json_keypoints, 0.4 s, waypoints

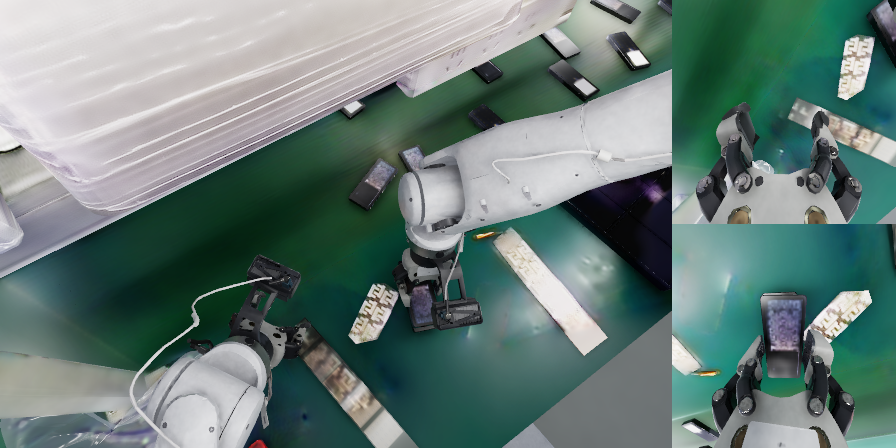R 356 -95 53, -32 13 -94, 38 92 0, 55. L 443 141 101, 36 -44 -82, -82 -57 -6, 77. Camera 294 127 753, 34 -22 -92, -53 -85 0
{"right": {"points": [393.4, -110.6, 166.2, 341.1, -129.4, 53.4, 369.9, -59.9, 53.5]}, "left": {"points": [398.7, 193.7, 199.2, 402.6, 113.2, 97.9, 482.4, 168.6, 103.7]}}

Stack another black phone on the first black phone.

{"right": {"points": [391.3, -112.2, 150.0, 346.5, -112.3, 37.3, 359.3, -80.5, 37.4]}, "left": {"points": [398.7, 193.7, 199.2, 402.2, 112.8, 97.9, 482.7, 168.8, 103.6]}}
